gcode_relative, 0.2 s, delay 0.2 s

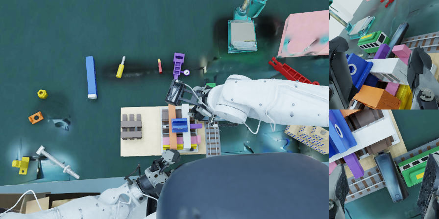R 415 -61 174, 24 30 -92, 90 -43 9, 66. L 245 -3 135, 50 -86 6, -63 -41 -66, 49. Camera 170 52 1050, 26 -2 -97, -7 -100 0

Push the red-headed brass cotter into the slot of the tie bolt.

T1 G91 G1 X16.7 Y10.4 Z-3.5 A2.1 B-2.0 C-7.7 S66.1
T2 G91 G1 X0.0 Y0.0 Z0.0 A0.0 B0.0 C0.0 S49.4
